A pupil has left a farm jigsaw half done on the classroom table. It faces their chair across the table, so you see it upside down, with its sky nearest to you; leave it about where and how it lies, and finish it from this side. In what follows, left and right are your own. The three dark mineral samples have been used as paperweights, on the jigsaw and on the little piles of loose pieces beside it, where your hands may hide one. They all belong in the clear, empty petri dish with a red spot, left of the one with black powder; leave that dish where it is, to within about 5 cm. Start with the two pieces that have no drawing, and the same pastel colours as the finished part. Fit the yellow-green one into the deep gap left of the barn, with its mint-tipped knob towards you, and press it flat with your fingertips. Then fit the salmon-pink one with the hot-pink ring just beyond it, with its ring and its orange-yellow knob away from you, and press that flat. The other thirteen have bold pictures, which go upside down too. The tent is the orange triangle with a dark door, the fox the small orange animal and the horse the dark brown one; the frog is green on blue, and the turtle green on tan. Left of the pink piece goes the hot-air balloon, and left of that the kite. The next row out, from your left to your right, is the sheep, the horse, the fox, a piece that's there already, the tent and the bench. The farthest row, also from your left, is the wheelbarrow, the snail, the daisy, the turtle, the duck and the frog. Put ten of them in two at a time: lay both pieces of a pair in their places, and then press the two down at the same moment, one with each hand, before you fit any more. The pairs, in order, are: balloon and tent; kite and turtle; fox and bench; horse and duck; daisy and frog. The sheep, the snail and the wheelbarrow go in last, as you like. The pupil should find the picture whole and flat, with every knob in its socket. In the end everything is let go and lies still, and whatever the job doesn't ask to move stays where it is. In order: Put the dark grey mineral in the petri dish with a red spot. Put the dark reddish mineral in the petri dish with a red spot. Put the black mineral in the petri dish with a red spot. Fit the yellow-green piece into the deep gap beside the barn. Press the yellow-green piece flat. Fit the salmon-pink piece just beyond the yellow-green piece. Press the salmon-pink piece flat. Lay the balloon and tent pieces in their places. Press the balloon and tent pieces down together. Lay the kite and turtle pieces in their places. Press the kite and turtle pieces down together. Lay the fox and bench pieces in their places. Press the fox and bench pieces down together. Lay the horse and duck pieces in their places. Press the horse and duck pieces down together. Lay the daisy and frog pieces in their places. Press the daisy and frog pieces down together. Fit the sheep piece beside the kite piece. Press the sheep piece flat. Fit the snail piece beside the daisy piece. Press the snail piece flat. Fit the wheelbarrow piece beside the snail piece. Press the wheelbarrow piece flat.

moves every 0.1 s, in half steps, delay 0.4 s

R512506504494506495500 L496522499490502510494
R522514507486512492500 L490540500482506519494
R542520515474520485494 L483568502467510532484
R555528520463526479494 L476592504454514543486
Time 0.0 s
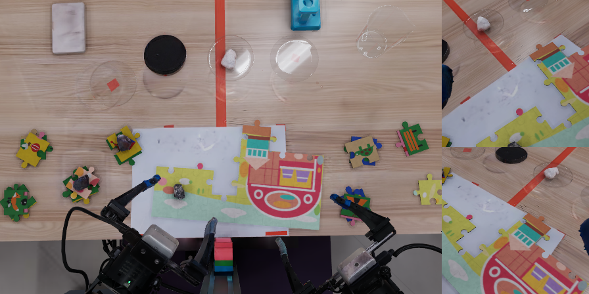C583 R528664244441526577579500561094e559614163 L488662252552534578580514441094e440622165

R564528525459532478491 L476590511452502539481
R569528526456534478493 L476588517452490536487
R572526531455536480491e509544525 L488562519461462518489
R571528533455536483494 L494536523477438507494
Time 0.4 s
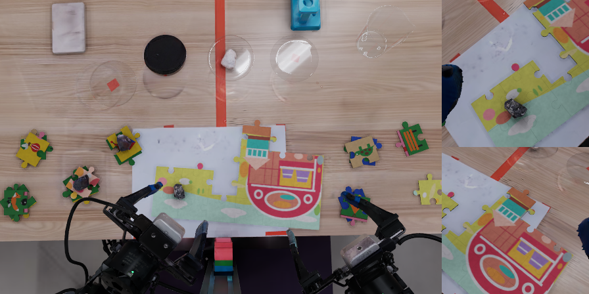C583 R535668247452543577585500553091e558614163 L485676250546561565574514434080e441625168

R567528535454532487492 L502526514482426501494
R565528533453532491494 L506524505482422496500
R561526533459530493493 L506520505486426492500e555514518
R553528526461528498495 L508520503486432492500e535514523
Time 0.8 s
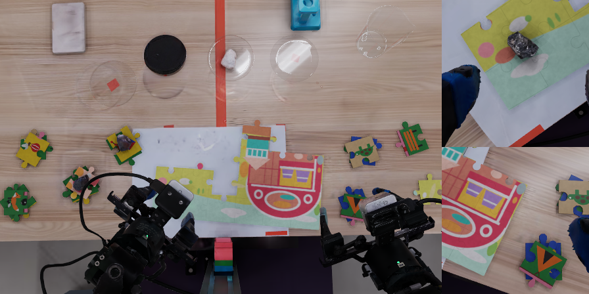C583 R550676250480574564595500531080e558620166 L479693250521587544582508443061e449636175

R536530518469520501495 L499516507491450495500
R527532514476516501500 L504510511494460495500
R509530505485510503500 L503508510498470499500
R500500500500500500500 L500500500500500500500
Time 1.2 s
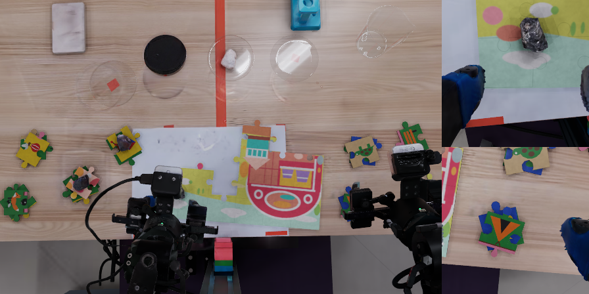C583 R564681256499592539600498509070e565632181 L477699249500593537600503494057e464639176

R500500500500500500500 L500500500500500500500
R501504498 L498502503500494500500
R498506499
R497504498 L498500506
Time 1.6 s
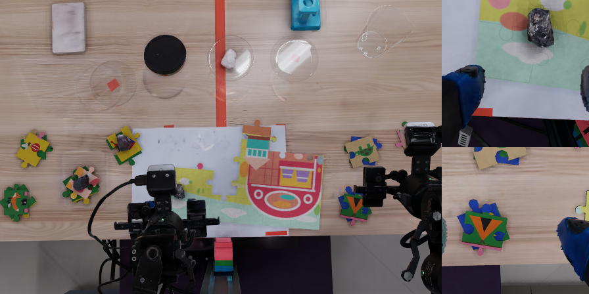C583 R569685258502596527600498500067e568637191 L477701248498594533600501503057e466640178

R497504498 L498500503
R495506496 L497500510502488501495
R495504496 L497502513502476501495
R495504496 L499502517503468502500
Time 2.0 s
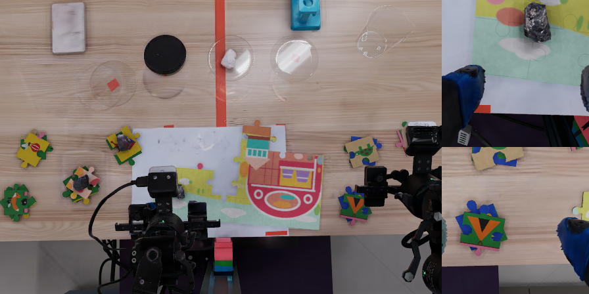C583 R570685259503596528600497500067e568636191 L477701248498595532600500503057e466640178

L502500520504458501500e506512522
L500500500500500500500
L500500500500500500500
L504500501
hold
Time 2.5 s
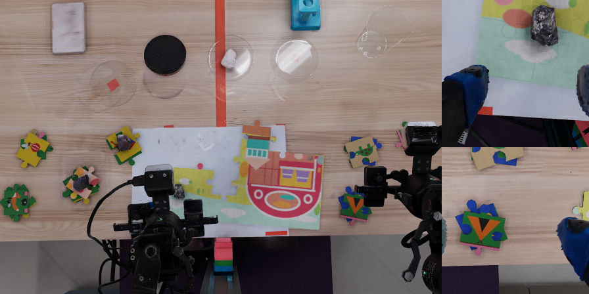C583 R570685259503596527600497500067e568636191 L476702248498595531600500507052e467640178

hold
hold
L501496508502492501500
L502494514504482501500
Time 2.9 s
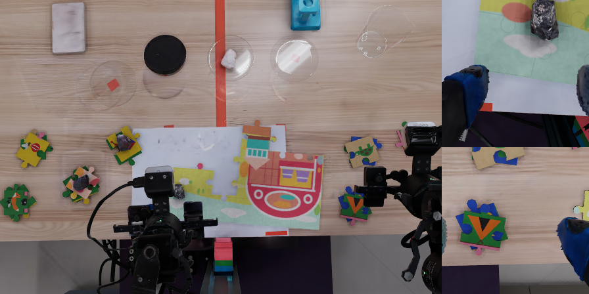C583 R570685259503596527600497500067e568636191 L476702247498595530600500506052e468640178

L507494521506474502500
L508496522505466504500e502512520
L500500500500500500500
L500500500500500500500
L505500504
hold
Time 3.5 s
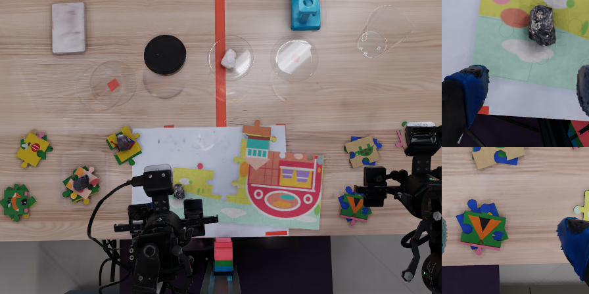C583 R570685259503596527600497500067e568636191 L477702248499595531600498509052e469640178

hold
hold
L503496505502492501495
L506494512503484502495
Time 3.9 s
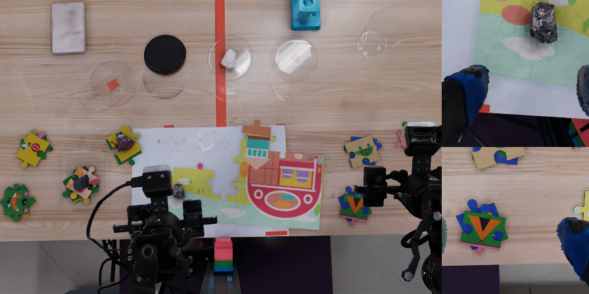C583 R570685259503596527600497500067e568636191 L476702248499595531600498509052e469640178

L508496519503478505495e502510517
L509496525505468507500e501514524
L500500500500500500500
L500500500500500500500
L503500502
L502500501
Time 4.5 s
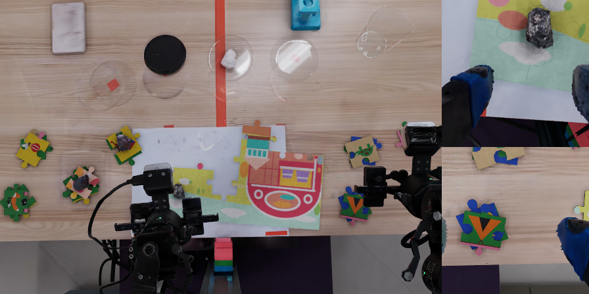C583 R570685259503596527600497500067e568636191 L477702249500595531599497510046e470640178

hold
hold
L502506514502486504500
L505514527505472509500
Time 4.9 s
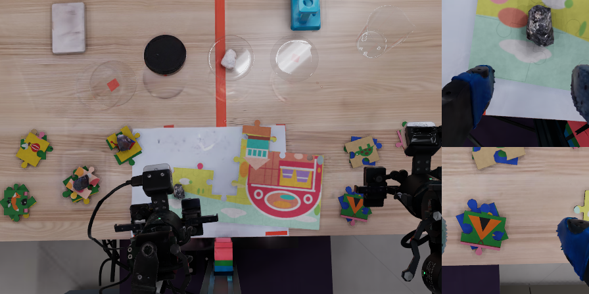C583 R570685259503596527600497500067e568636191 L477703248500595531599497510045e470640179

L511534531504476508500e493524538
L518552529500492503500e489526543
L501540524502498504489
L499520514503500502489
L498506506502500501467e473510512
L497502500499500502472e467508510
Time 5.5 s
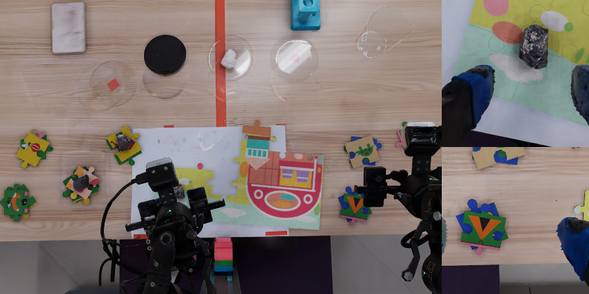C583 R570685259503596527600497500067e568636191 L478708252492595531597500525045e471642182

L492500504502506504485
L495500503500504503489
L497478500499502502489
L498452503500500500489
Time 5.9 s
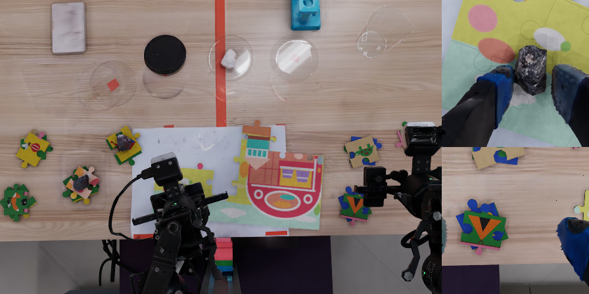C583 R570685259503596527600497500067e568636191 L479712254491594532596500527021e468645186

L473442540503502500490
L450448570e459520552
L423464610508504503490
L414478629509506505490
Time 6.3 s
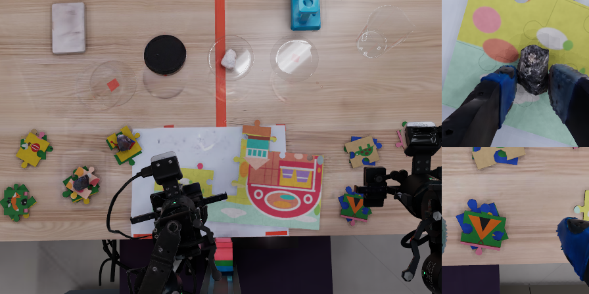C583 R570685259503596527600497500067e568636191 L478709254491595531597501526019e465645188

L406490630505504507490
L407490631505504504490
L407488631505504504490
L409486629505502504490
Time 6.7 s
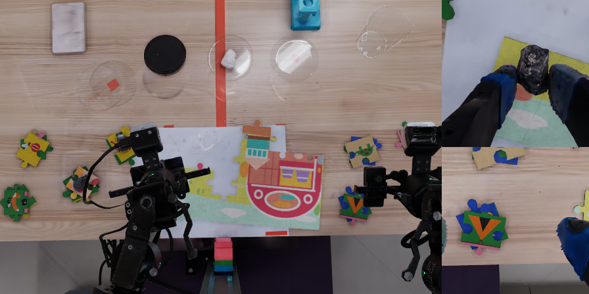C583 R570685259503596527600497500067e568636191 L470702267494595530597499523019e460648197

L416488623505502504490
L421490613
L444512581
L465530551
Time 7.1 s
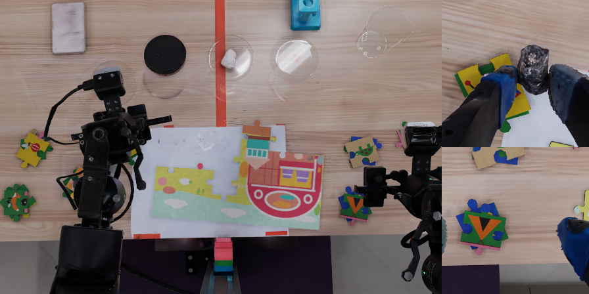C583 R570685259503596527600497500067e568636191 L454703289494595530598500518019e453648218

L487536520
L499530507
L503512505
L503502502
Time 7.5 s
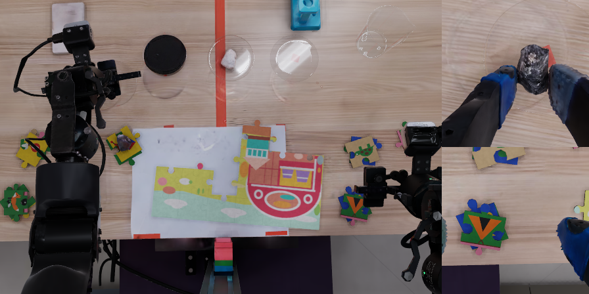C583 R570685259503596527600497500067e568636191 L441706307492594533598502517019e450641236

L502498504
L502498504
hold
hold
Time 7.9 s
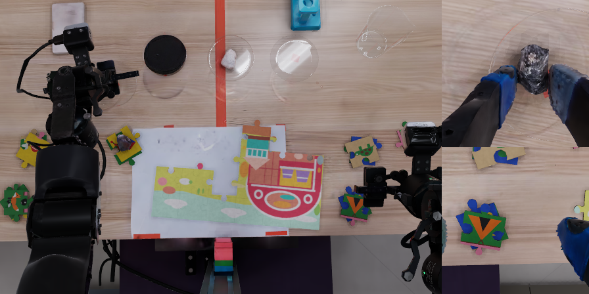C583 R570685259503596527600497500067e568636191 L440711308493595532598502518019e451638241

hold
L500498500500502500514
L500498500500502500512
L498498499500500500508
L498498499
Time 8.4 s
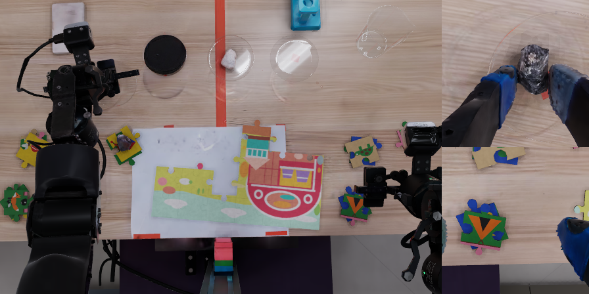C583 R570685259503596527600497500067e568636191 L440711309493594532598502518019e451638242

L498478496500504500500
L500462490500508500500
L504458472502532501500
L511468447500556500500
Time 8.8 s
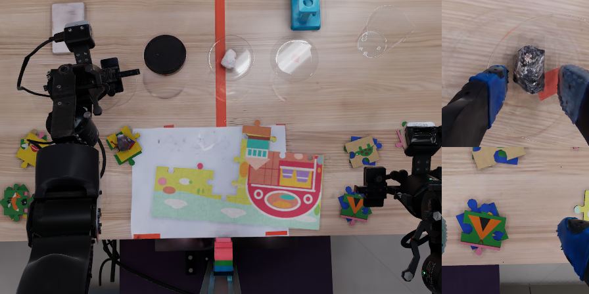C583 R570685259503596527600497500067e568636191 L441710309493594533599501517030e450638241

L508486428500566503508
L507498419499570504508
L508502415496572505508
L507500419496572505500
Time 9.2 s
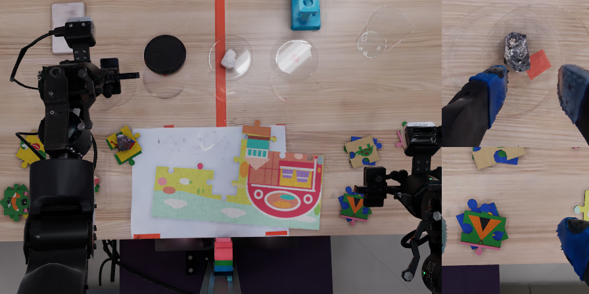C583 R570685259503596527600497500067e568636191 L444703307500594534600500500030e447641235

L508498422499572504506
L508496425499572504500e432468464
L507498429498564503505e414442483
L498498438498560506500
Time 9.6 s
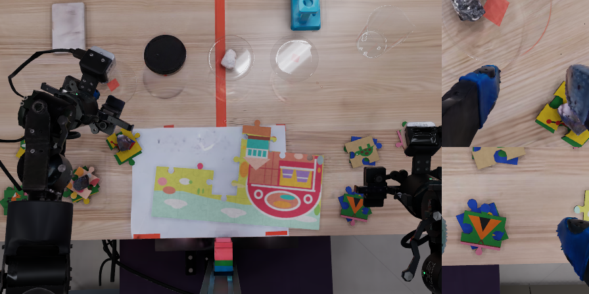C583 R570685259503596527600497500067e568636191 L449700293517594531587500450040e438643223

L489502456500548510500
L490504474502538507500
L492506494502520504500
L489508507502506504500
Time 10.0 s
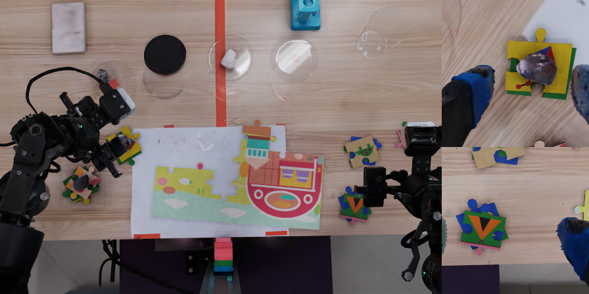C583 R570685259503596527600497500067e568636191 L455700278531593519554499416046e427637217

L491504511
Le495490509
Le494490508
L495496503
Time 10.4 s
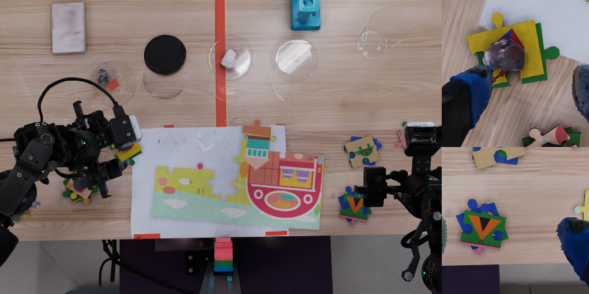C583 R570685259503596527600497500067e568636191 L455702272532594511533500406047e419629220

L495496506
L498498503
hold
hold
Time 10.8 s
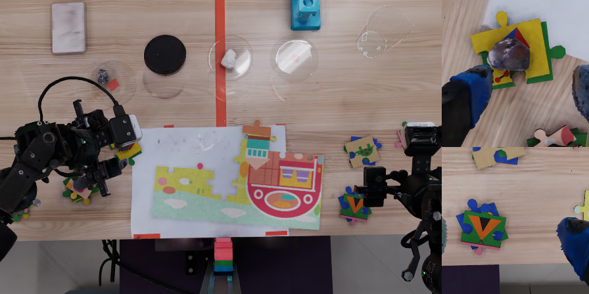C583 R570685259503596527600497500067e568636191 L454703273532594512533501405047e419628222

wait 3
L500500500500484500500
L500500500500470500500
L499502494499452502500
L498504493497436500500
L500504487498428499500e498506473
L501506486498426499500
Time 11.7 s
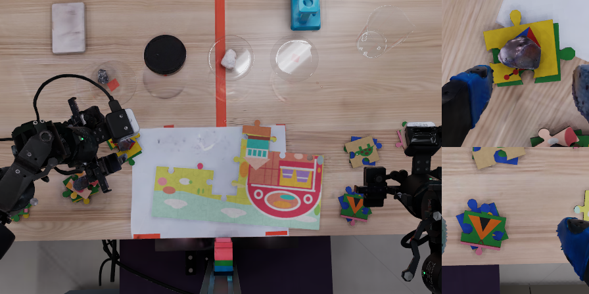C583 R570685259503596527600497500067e568636191 L454702274531594516541502409047e419627221

L502506484496426499500
L506504489497424498500
L514504488498426496500
L516504490498426493500
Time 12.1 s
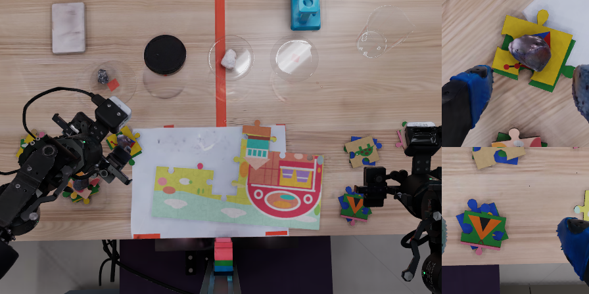C583 R570685259503596527600497500067e568636191 L452702276519594529580503439047e419629217

L519512492498430493500
L518518496499434494500e566554483
L520538503499456494500e575554488
L525560504496472492500
